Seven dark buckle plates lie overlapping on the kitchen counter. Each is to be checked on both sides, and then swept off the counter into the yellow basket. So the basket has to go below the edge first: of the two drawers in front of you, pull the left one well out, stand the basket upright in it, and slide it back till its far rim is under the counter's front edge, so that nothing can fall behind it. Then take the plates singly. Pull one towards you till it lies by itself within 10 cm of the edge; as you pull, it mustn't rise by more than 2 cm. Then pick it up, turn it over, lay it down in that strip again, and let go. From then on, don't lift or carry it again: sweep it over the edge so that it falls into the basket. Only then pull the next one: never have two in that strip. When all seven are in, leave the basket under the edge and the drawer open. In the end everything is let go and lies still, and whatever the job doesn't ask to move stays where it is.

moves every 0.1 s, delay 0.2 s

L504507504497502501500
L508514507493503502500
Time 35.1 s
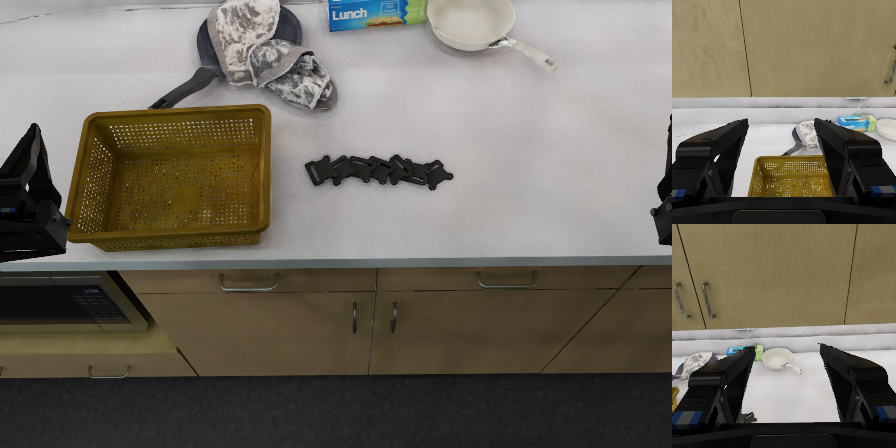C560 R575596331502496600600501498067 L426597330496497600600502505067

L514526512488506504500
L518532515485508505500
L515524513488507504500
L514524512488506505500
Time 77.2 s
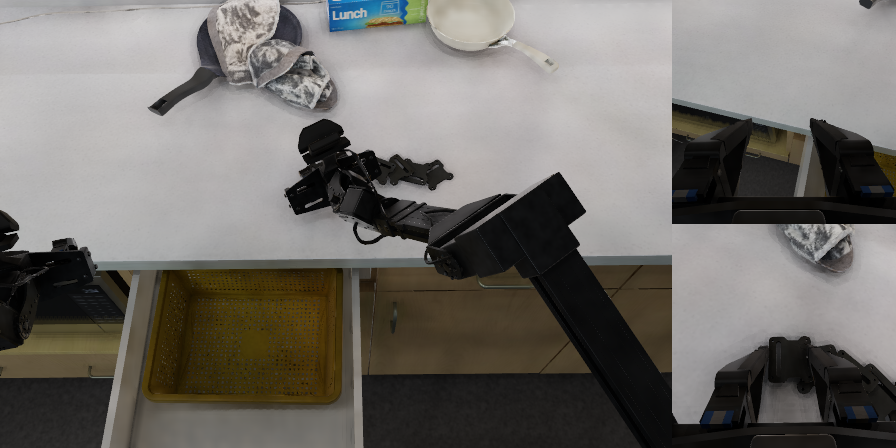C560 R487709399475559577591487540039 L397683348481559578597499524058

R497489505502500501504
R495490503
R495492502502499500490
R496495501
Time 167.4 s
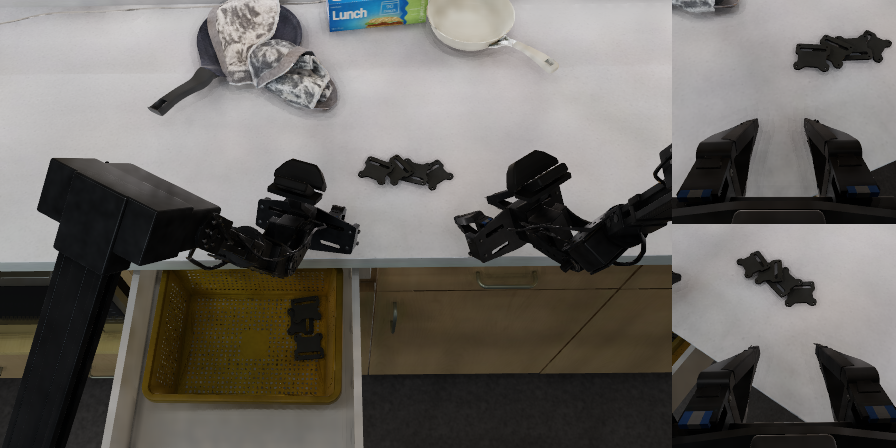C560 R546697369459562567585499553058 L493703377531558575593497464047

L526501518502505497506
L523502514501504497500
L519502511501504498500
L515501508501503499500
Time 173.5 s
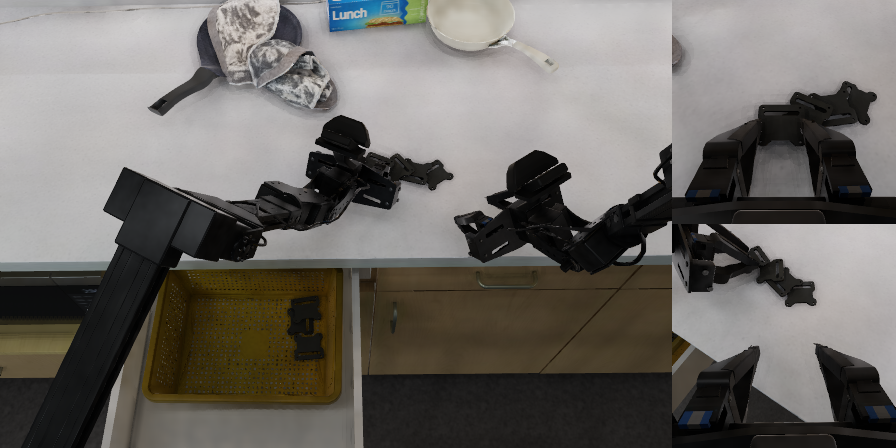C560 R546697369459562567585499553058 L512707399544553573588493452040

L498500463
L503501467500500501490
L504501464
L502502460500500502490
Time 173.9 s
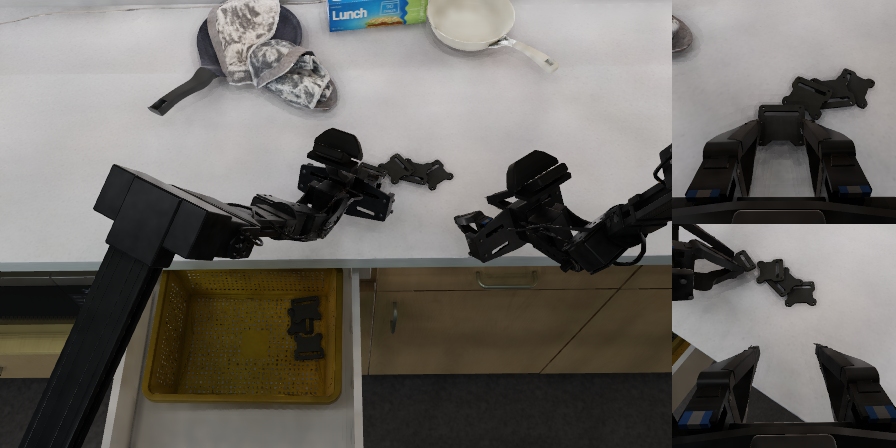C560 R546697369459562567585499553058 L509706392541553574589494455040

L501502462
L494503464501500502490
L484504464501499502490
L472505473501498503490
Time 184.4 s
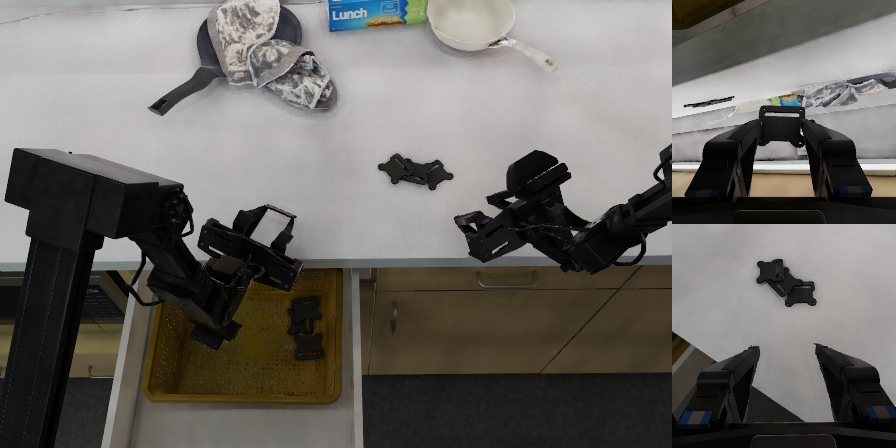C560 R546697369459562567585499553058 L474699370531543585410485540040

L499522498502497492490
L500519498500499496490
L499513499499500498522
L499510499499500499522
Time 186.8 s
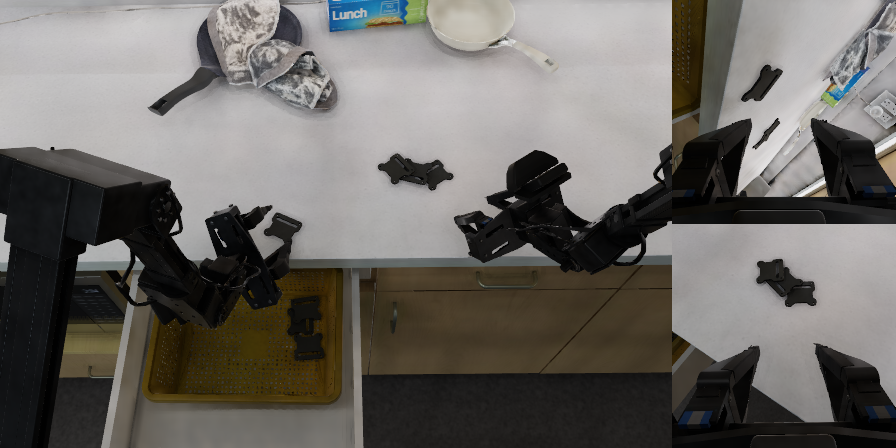C560 R546697369459562567585499553058 L474699365529552580470425559060

L496496501518533552500
L496496501519533552500
L497496500519534552500
L499495500519534551500
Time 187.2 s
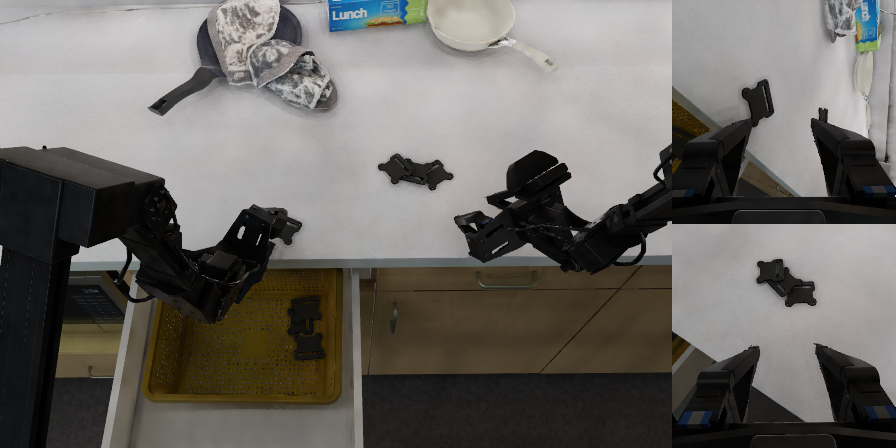C560 R546697369459562567585499553058 L473699365528553580547420537060

L500495500519534551500
L501495500519534552500
L502495499518535552500
L503495500511522532500
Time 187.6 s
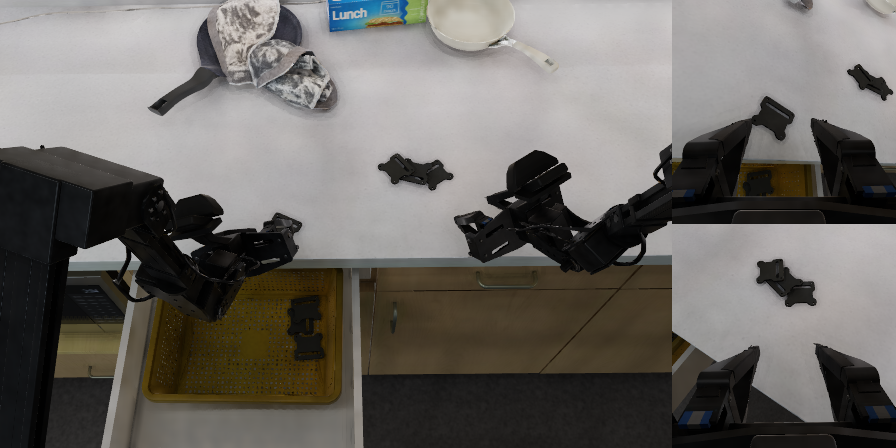C560 R546697369459562567585499553058 L471700365527553580594466491060

L502495500505509513500
L501495500502502503500
L501495500
L502495500
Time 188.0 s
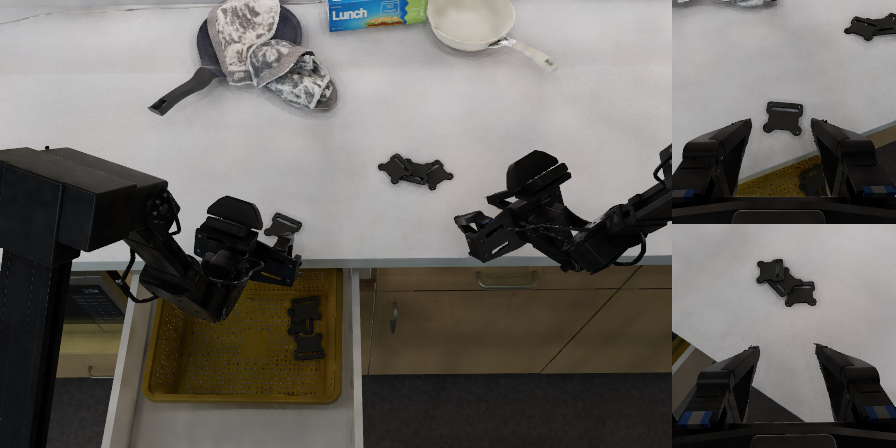C560 R546697369459562567585499553058 L471700365527554580594503466060

L502495500
L502496500
L500497500
hold
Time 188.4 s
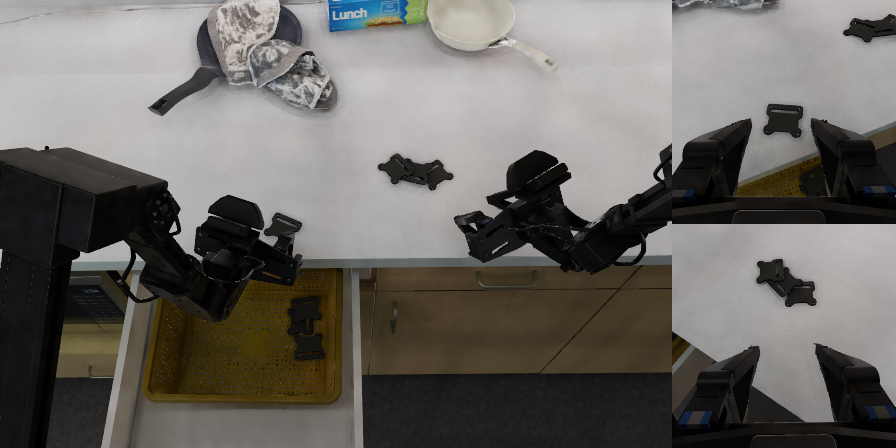C560 R546697369459562567585499553058 L472699365527553580594504465060

hold
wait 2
L501503507498498500492
L502506514496497501492
L505511526493494501473
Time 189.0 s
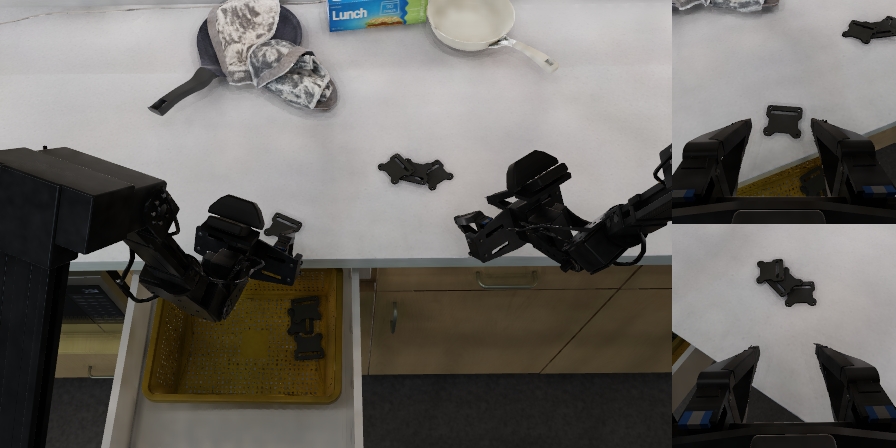C560 R546697369459562567585499553058 L471698365527553580594504465059

L507513535492492501477
L508514530492494501487
L507519530491493501480
L508522533490492502481
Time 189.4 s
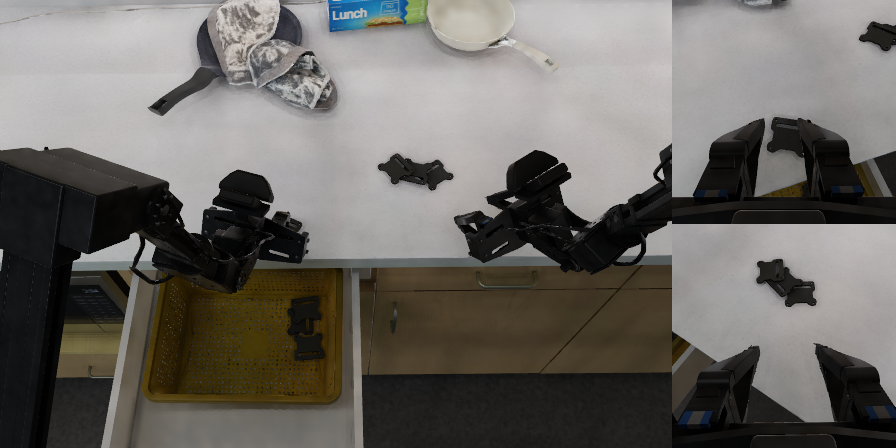C560 R546697369459562567585499553058 L472701373521559578596503472032

L507517524493494501489
L506514512496497499500
L504514505
L502515503
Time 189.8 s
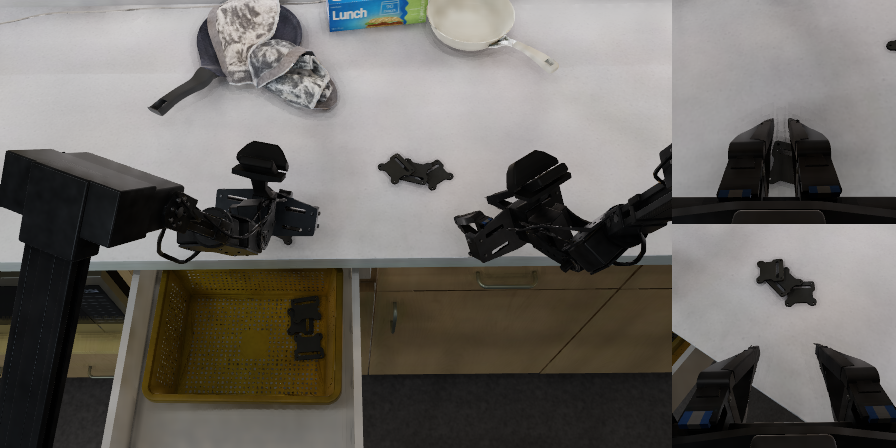C560 R546697369459562567585499553058 L474705382514566574598503479014

L502514503
L502511500
L502507497
L500505486
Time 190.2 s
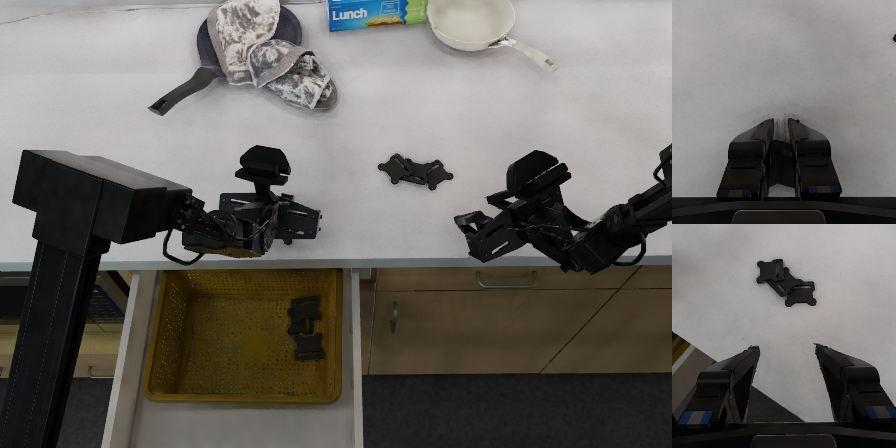C560 R546697369459562567585499553058 L474709382514567573598503479014

L499505475
L498504467
L497504464
L498504463
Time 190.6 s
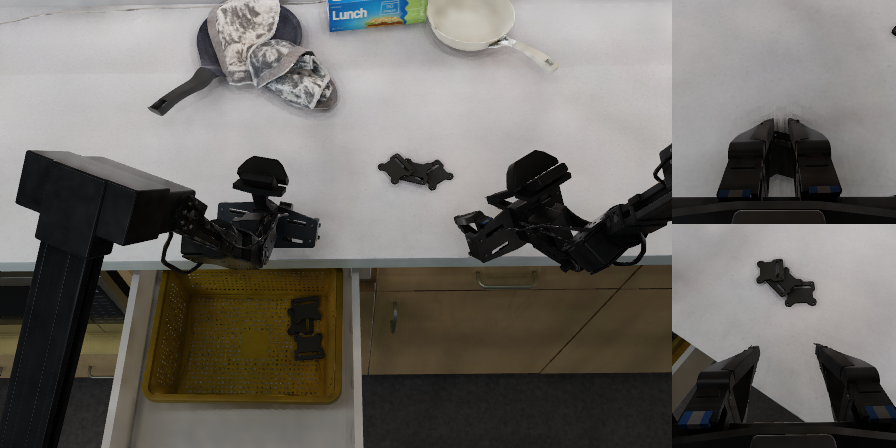C560 R546697369459562567585499553058 L473710378514566574598503480014

L497504463
L496504462
L496504462
L496500465
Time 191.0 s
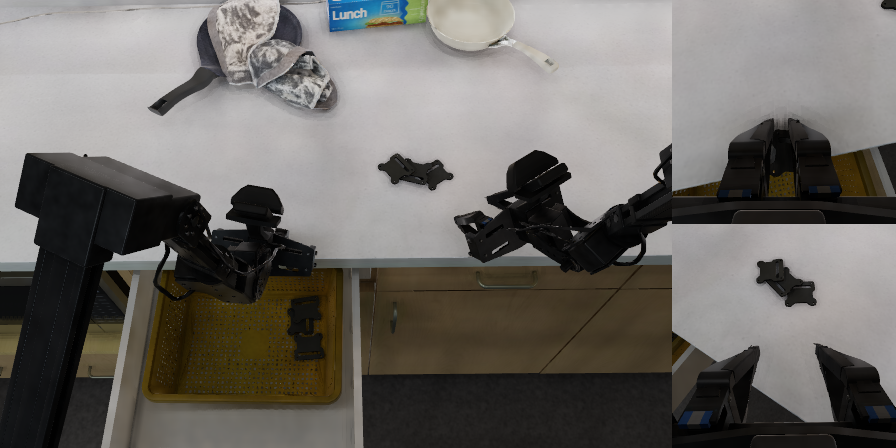C560 R546697369459562567585499553058 L472710366514566574598502480014

L497496469
L498488480
L500480492
L490474496500499500521
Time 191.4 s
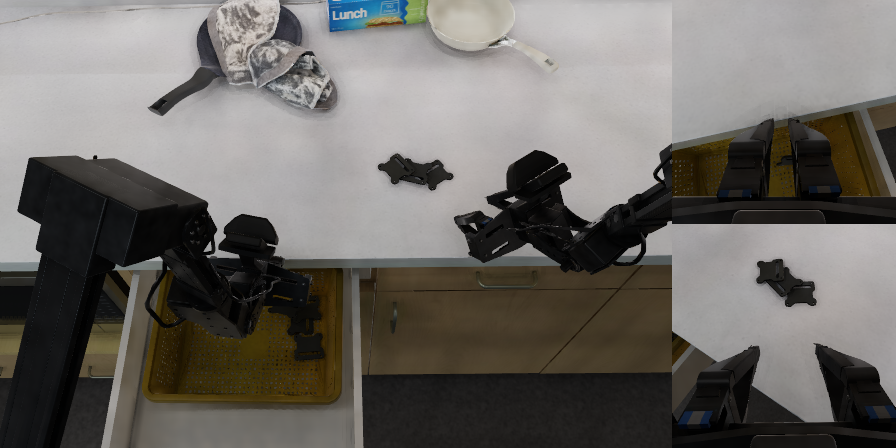C560 R546697369459562567585499553058 L471709355514567573598503479014

L480473495499500500521
L476477495499499500513
R495502504 L466482497500496500511
R491503509501499499500 L461487496500494500510
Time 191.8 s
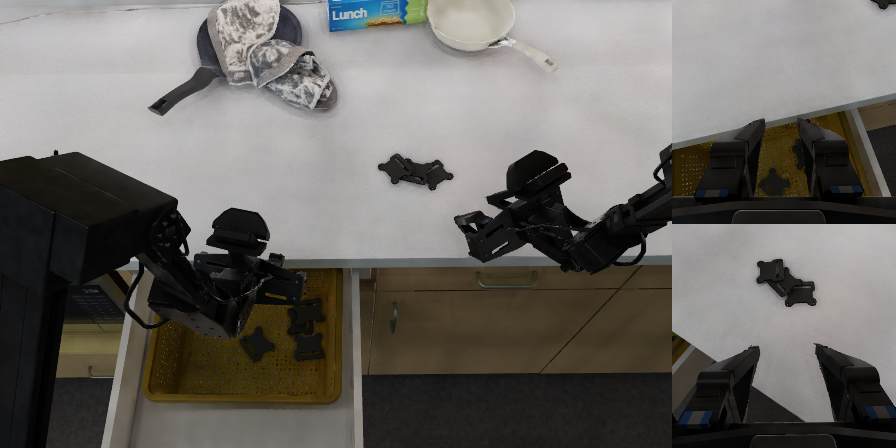C560 R546697369459562567585499553058 L469700353515566573598502478033

R488504512 L459489496500494499506
R480506519502498498500 L457491497500492499505
R474509525502498498500 L456493497501492499500
R471510528502498497500 L456494497501491499500
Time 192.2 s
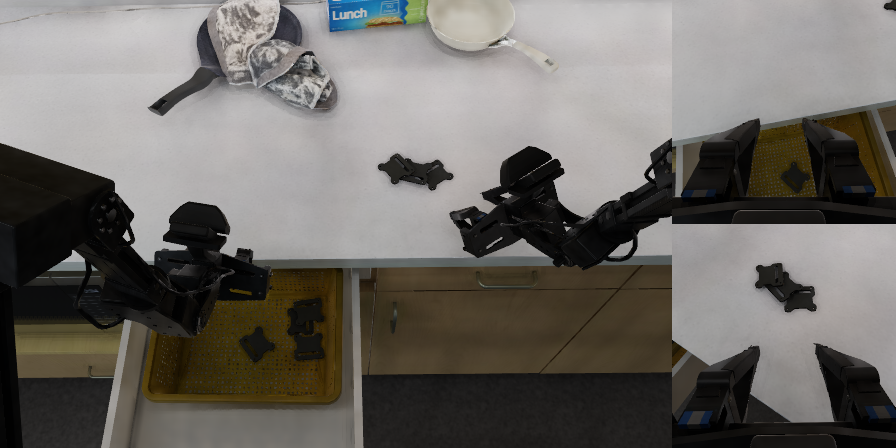C560 R544697372459562567585498553058 L456694352511566575599503483044

R470509529502498497500 L455495496501491499505
R470509529502498497500 L455495496500491499505
R471509530502498497500 L455495496501491498500
R476507525502498498500 L455495496501491498505
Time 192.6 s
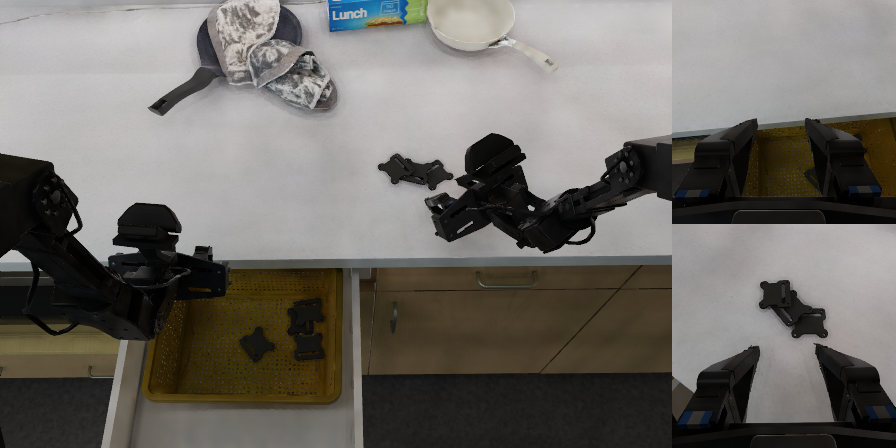C560 R535701381460562568583494555058 L442691351504564577600502492049

R480504519 L454495495501491499505
R484503516501499498500 L455495495500491499500
R489501511 L458496494500491498505
R492499507 L462497494500492498500
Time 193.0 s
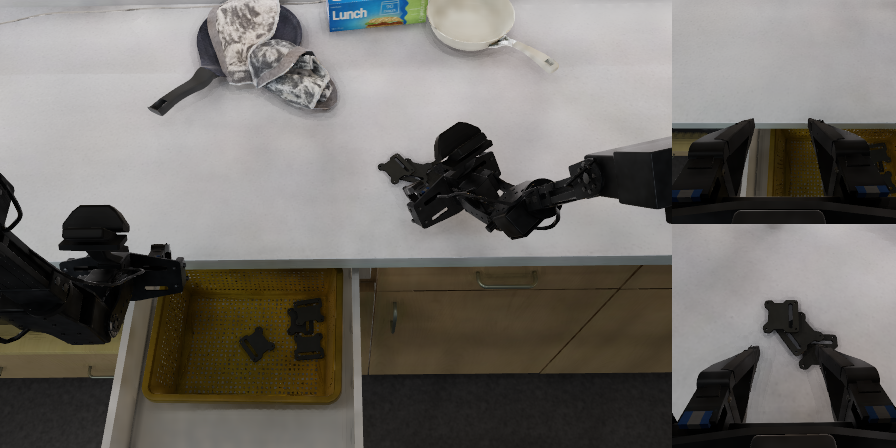C560 R528704389460562568582490557058 L427688350498562578600502502055

R495498504 L467499495500493499500
R497498503 L473500495499495499500
R497497503 L478500496499495499500
R497497503 L486502497499497499500
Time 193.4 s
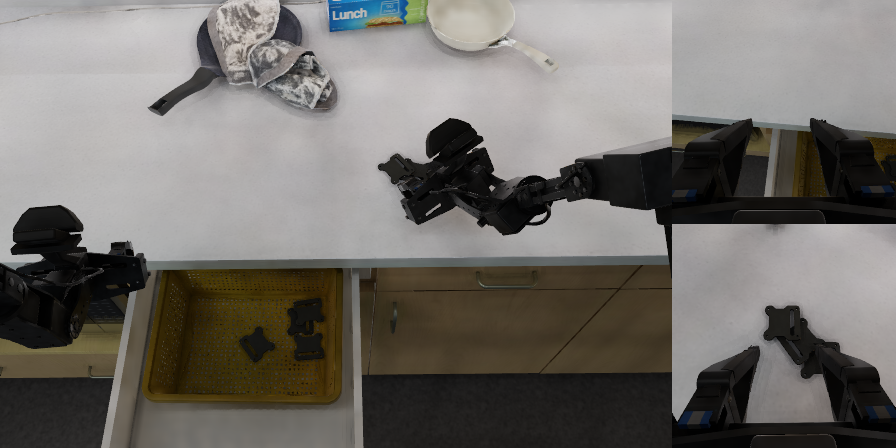C560 R527704390461562568582490557058 L414686349492561579600501510059

R497498502 L489503496499497499500
R497498501 L489503497499497499500
L487502497499497498500
L487502497499497498500
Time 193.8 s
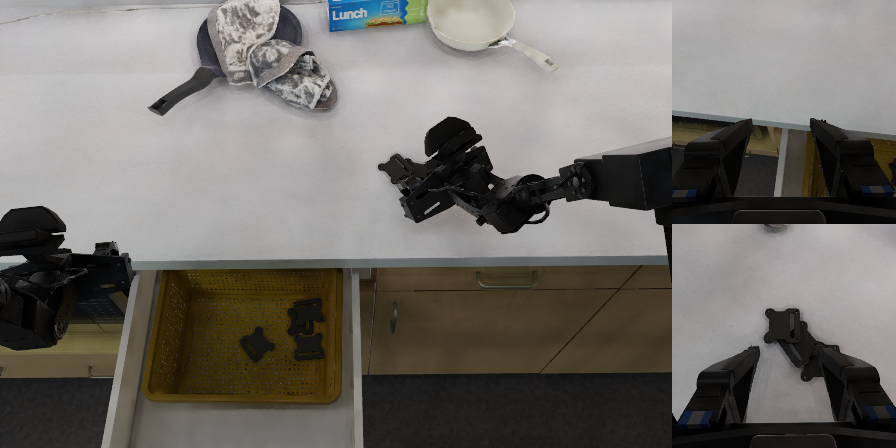C560 R526704391461562568582489557058 L410685349490561578599501512059

L487501498500497499500
L488501499500497499500
L490501499500497499500
L492502499
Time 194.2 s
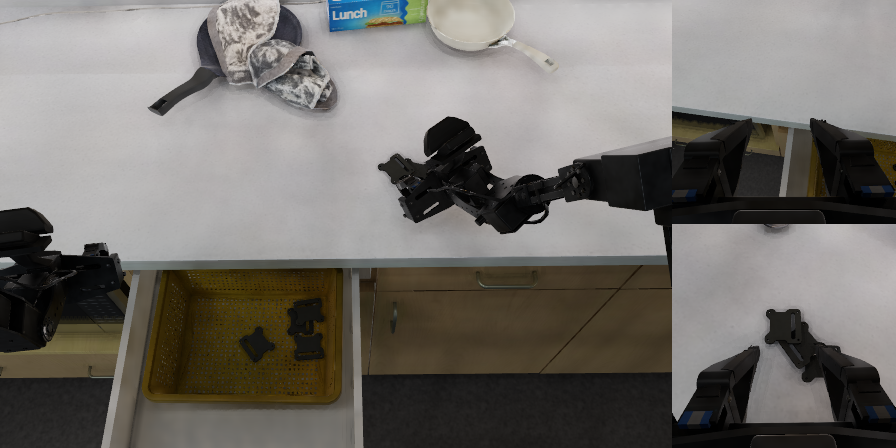C560 R526704391461562568582489557058 L407685348489561578599500514059

L494503499
L495503500
L496503500
L496503500
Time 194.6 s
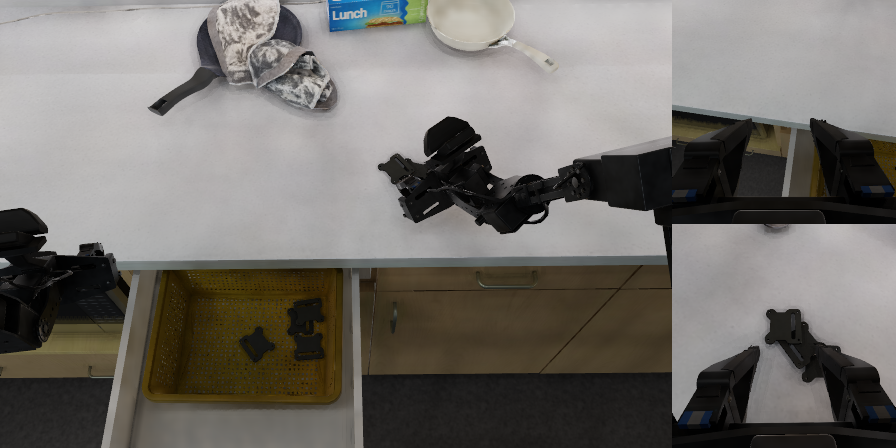C560 R526704391461562568582490557058 L406685348488561578599500515059

L496503500
L496503500
L497502500
L499502500
L500502499
hold
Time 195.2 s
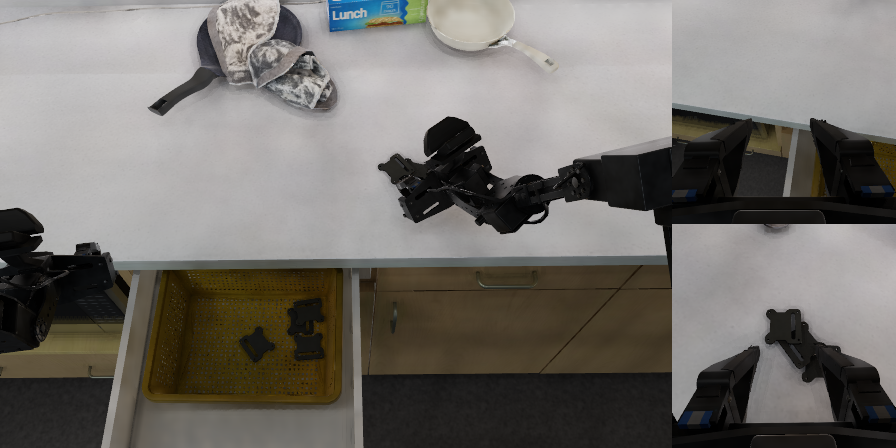C560 R526704391461562568582490557058 L404685348487561578599499517059

hold
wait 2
R491503512501500500506
R482505523501500500506
R480507524
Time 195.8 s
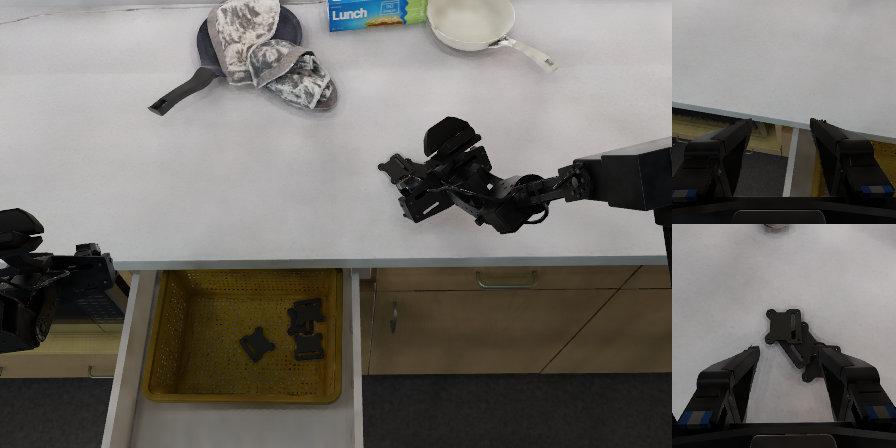C560 R526704391461562568582489557059 L404685347487562578599499517059

R483509518
R489511513
R495514508
R498515504
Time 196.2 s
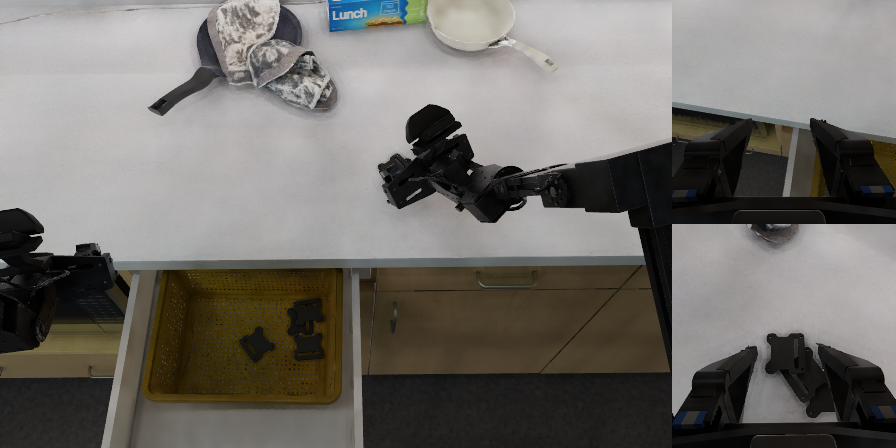C560 R520706398461561569582489556063 L404685347487562578599499517059

R500513501
R500510500
R500509499
R501509498
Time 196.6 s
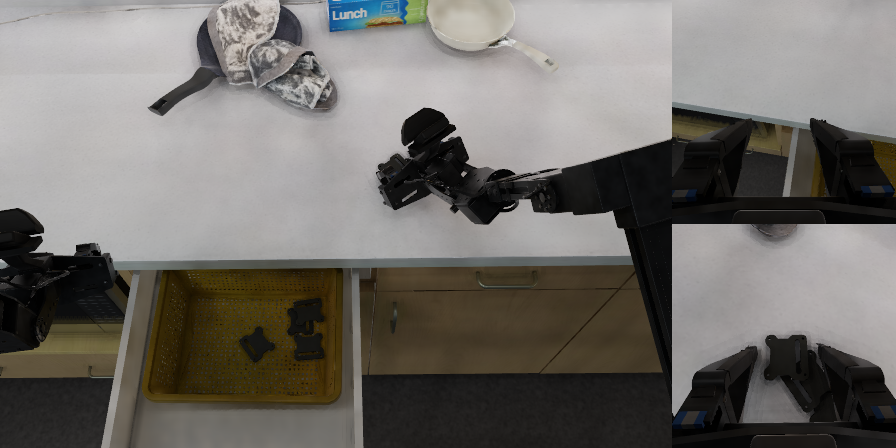C560 R519709400461561569582490556063 L404685347487562578599499517059

R501508497
R502507497
R502507497499499498468
R502507497499499498468
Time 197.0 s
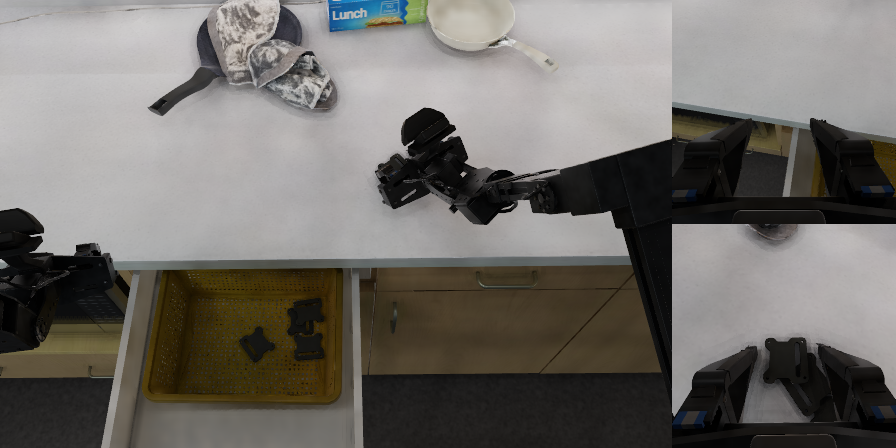C560 R519709401460560570582490556063 L404685347487562578599499517059

R502506497499499499479
R503506498499500499493
R504506498499500499493
R503506498499500499493
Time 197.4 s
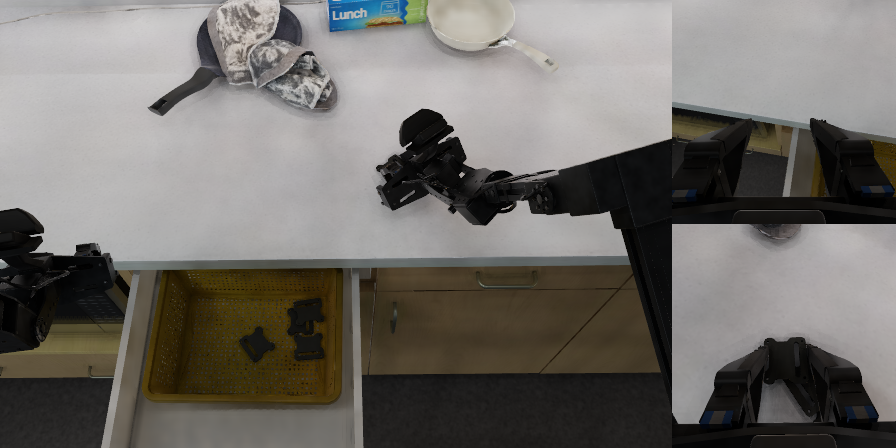C560 R518709400460560569582489557039 L404685347487562578599499517059

R501497499
R500488501
R501488501
R501488500
R500488501
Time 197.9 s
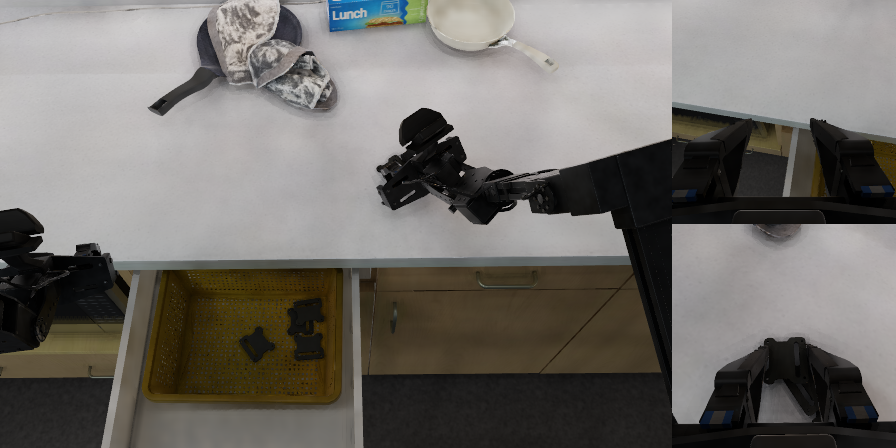C560 R519709400460561568581489557039 L404685347487562578599499517059

R500488503
R500489503
R500489503
R499489504
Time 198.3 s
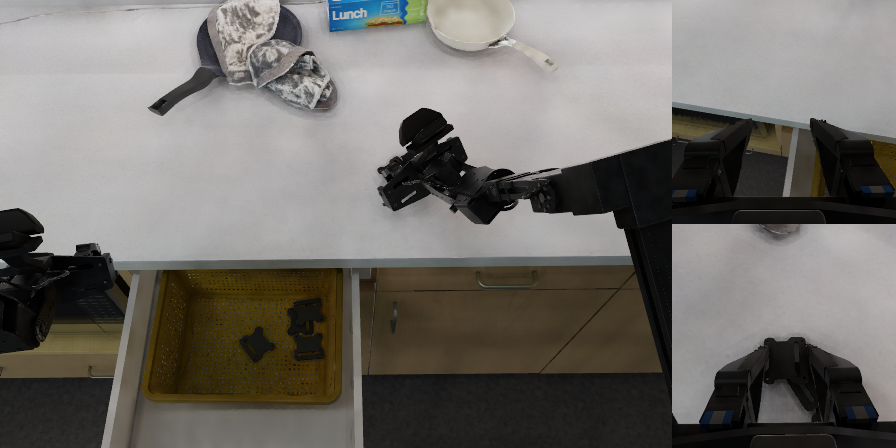C560 R519709399461562568581489557039 L404685347487562578599499517059

R499490505
R499492504
R499496502
R499498501
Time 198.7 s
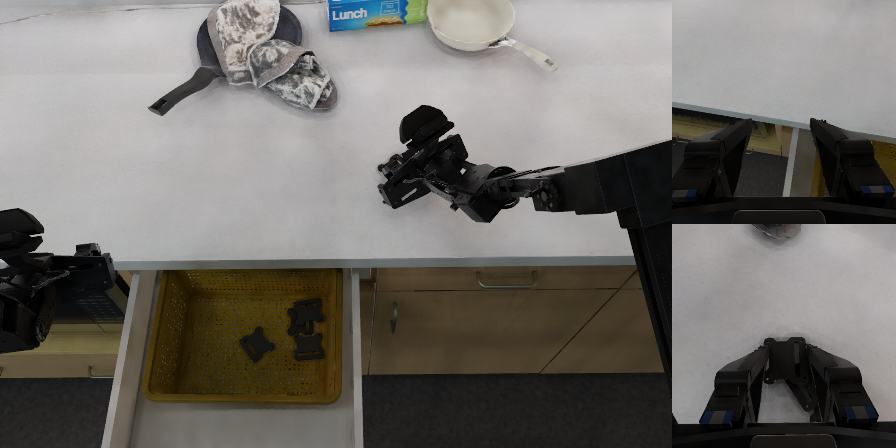C560 R519708399461562568581489557039 L404685347487562578599499517059

hold
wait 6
R496500497
R491500493500501501490
R479501484501501502490
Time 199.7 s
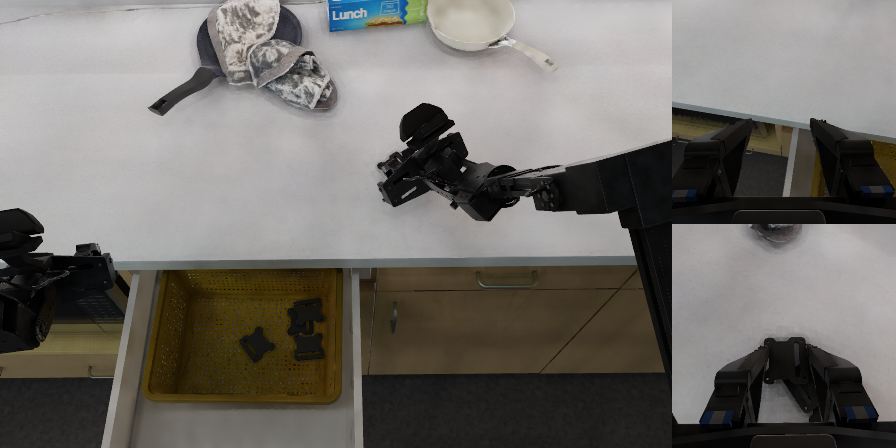C560 R519707400461561568582489557039 L404685347487562578599499517059

R468502476501501502490
R469502477
R468501476500501503490
R469502475500503503490
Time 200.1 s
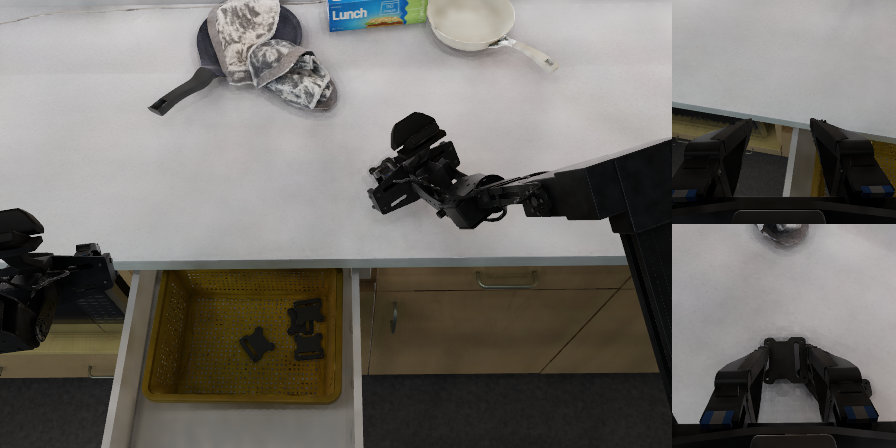C560 R513707396461560570583490555039 L404685347487562578599499517059

R473502478500503502490
R468503475500502502490
R466503473500501503490
R470503476500501502490
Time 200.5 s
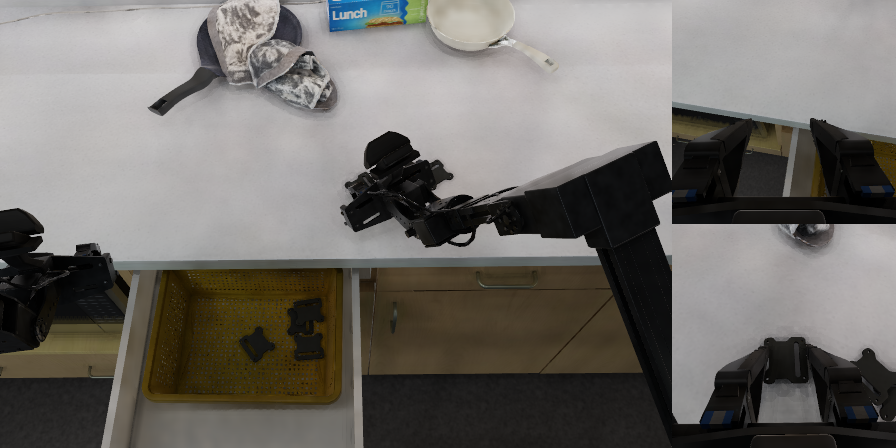C560 R504707389462558572585493552039 L404685347487562578599499517059

R468503475500501502490
R468504474500502502490
R471505475
R470507473500501501490
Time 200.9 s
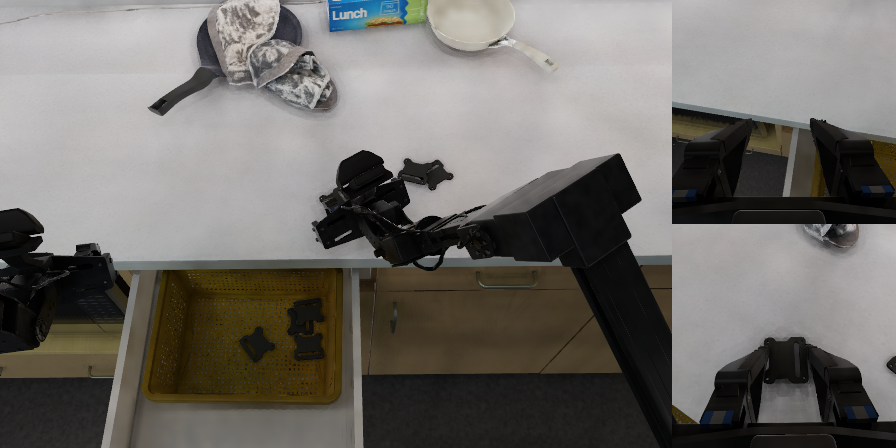C560 R493706382461556573587496549039 L404685347487562578599499517059

R473508474500502501490
R475510476
R482512480499500500490
R486512484
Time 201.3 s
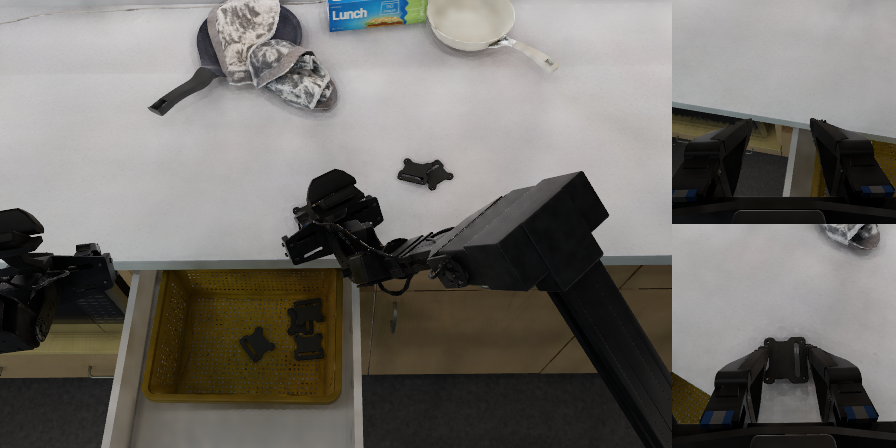C560 R483705375462553575589498546039 L404685347487562578599499517059

R489513486499500499490
R489513487500500499490
R490514487
R493515490
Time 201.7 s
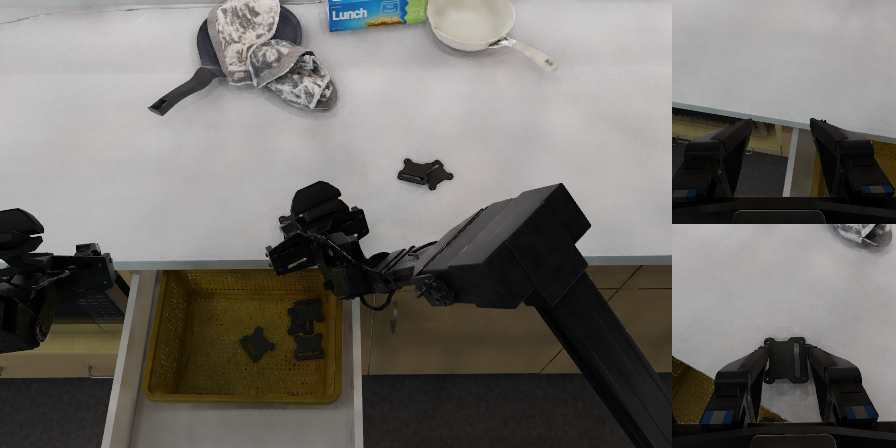C560 R478704371462552576589500545039 L404685347487562578599499517059

R498517493
R500518495499499498523
R500519494499499498523
R500520493499499498516
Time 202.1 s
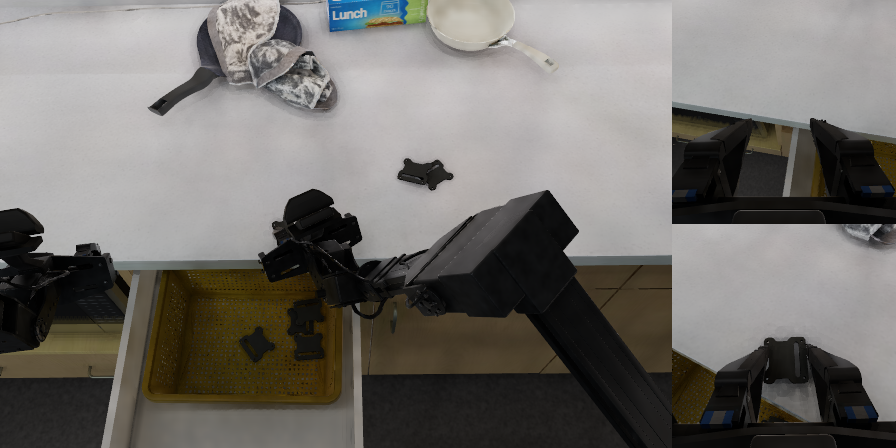C560 R476706370462552577589500545041 L404685347487562578599499517059

R501520492
R500519491
R499516492
R498514492
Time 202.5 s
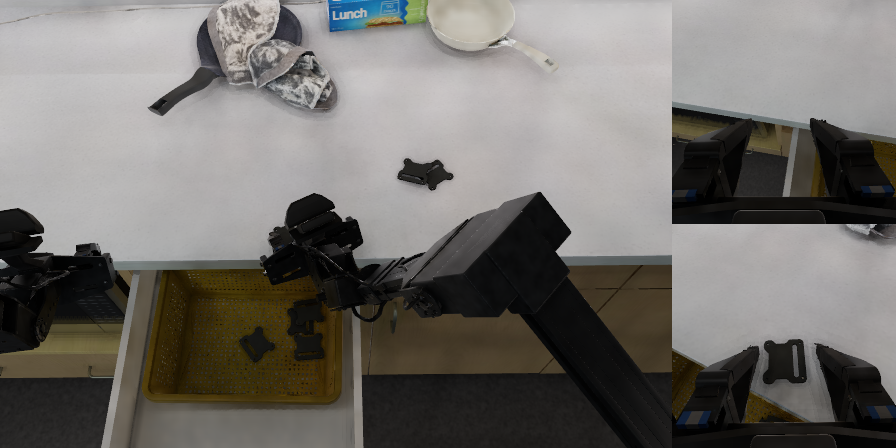C560 R477708369463552577590499544060 L404685347487562578599499517059

R499513493
R499513493
R499509494
R500508495
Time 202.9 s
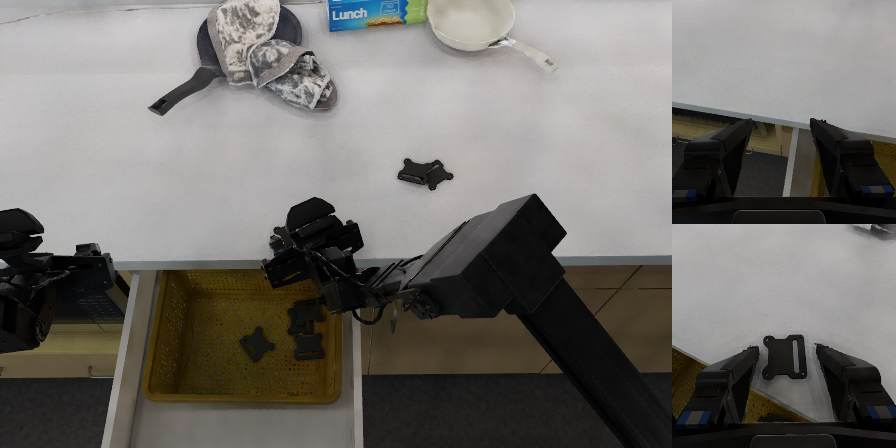C560 R477709369463552577590499544060 L404685347487562578599499517059

R501508495
R500506496
R501507495
R501507495
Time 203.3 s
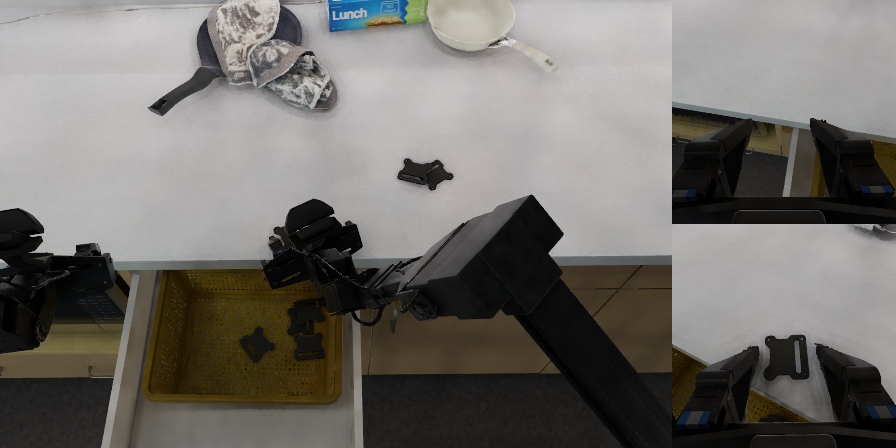C560 R476710369462551577589499545060 L404685347487562578599499517059

R500506496
R500506496
R501506495
R501506495
R502506496
R502506496
R502506496
R502506496
R502506496
R502506496
R502506496499499499472
R502506496499499499472
R504506497498500499482
R506505500498501499493
R508505501498501499493
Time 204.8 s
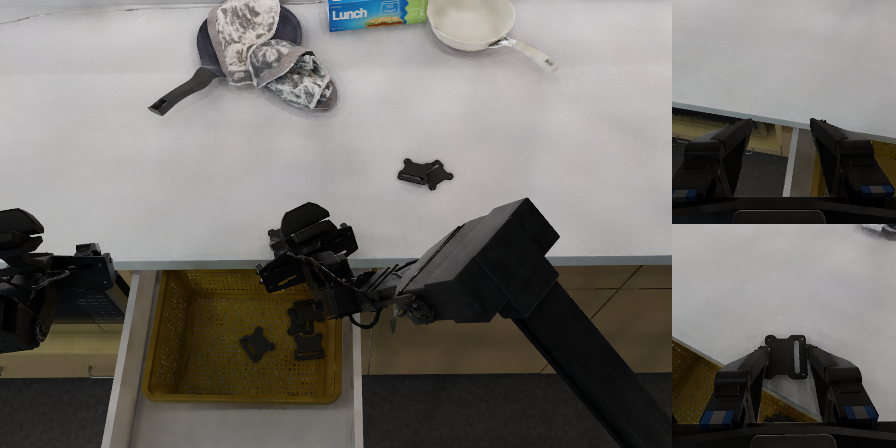C560 R474710368460551576589499547039 L404685347487562578599499517059

R508505501499501499493
R507499500
R508492500
R506477502499501499489
R505464504
R502458507
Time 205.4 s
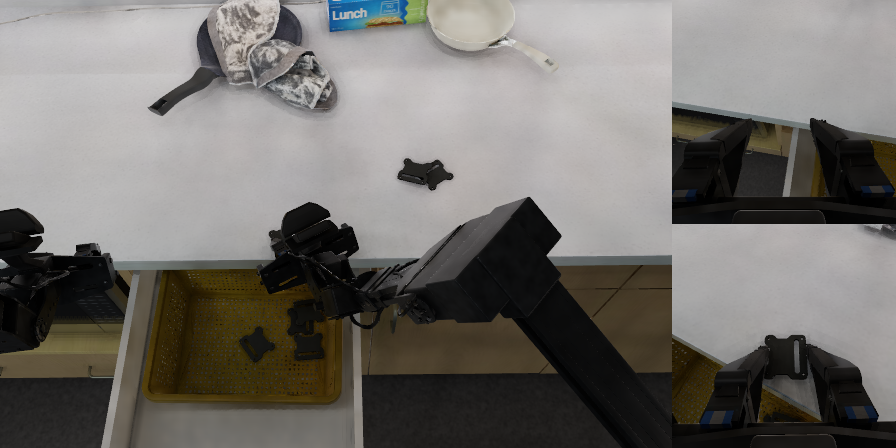C560 R475710367461553575588499547039 L404685347487562578599499517059

R499454511502502503490
R499463511503502503490
R499472511503502503490
R499478510503502503490
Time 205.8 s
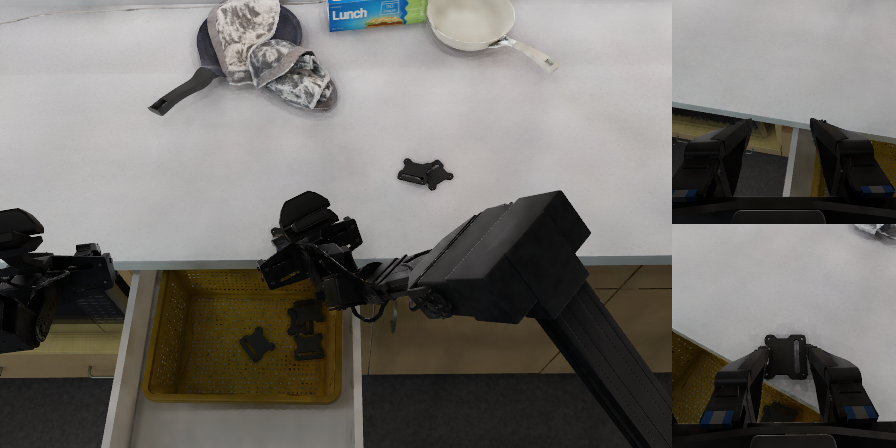C560 R476703365462556574588498547039 L404685347487562578599499517059

R499479510503502503490
R499478511503502503490
R499478511504501503490
R500484508503501502490
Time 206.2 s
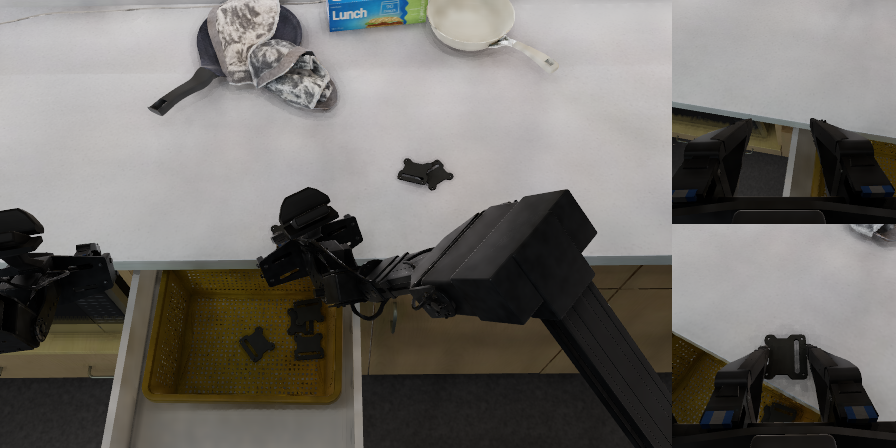C560 R476702366462556574589498546039 L404685347487562578599499517059

R501491506
R501495504
R501498502
hold
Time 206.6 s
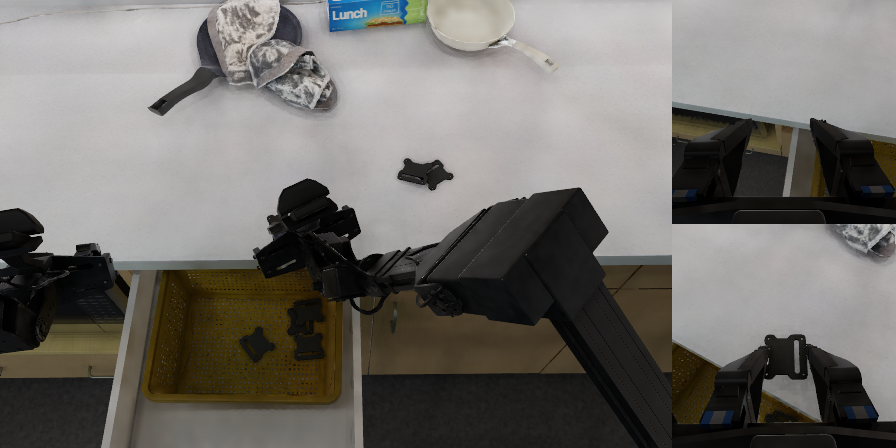C560 R476698367462554575589499546039 L404685347487562578599499517059

hold
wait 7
R500500500491512518490
R500500500481525536490
R501500500476532546490
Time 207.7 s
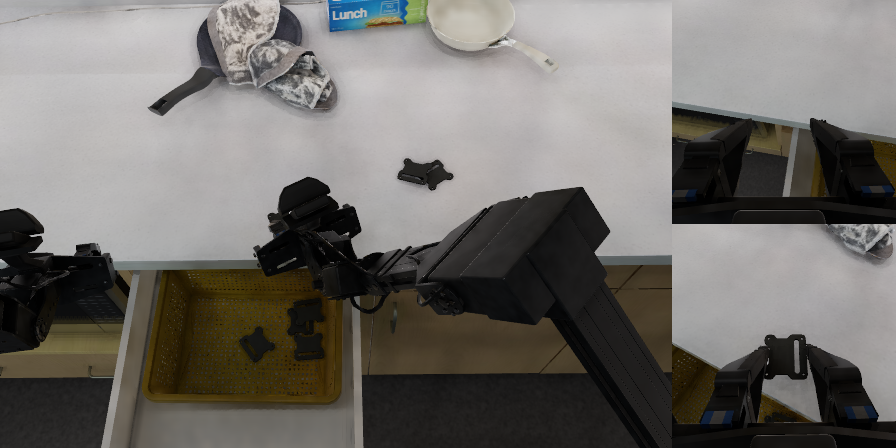C560 R476697368462553576590503544039 L404685347487562578599499517059

R502501501475534547490
R501501500475533548490
R501501499476533548490
R502502499476533547490
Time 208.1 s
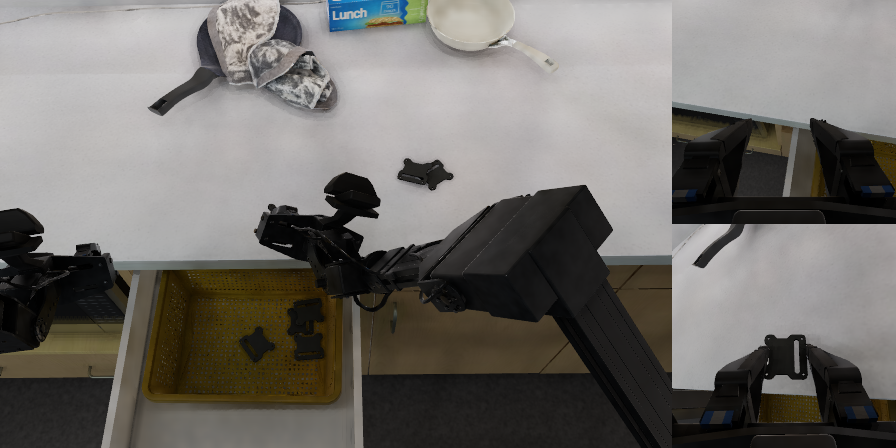C560 R476697368462554575580560498039 L404685347487562578599499517059

R502503499475533546490
R502505498475533546490
R502506498475533547490
R502507497475533547490
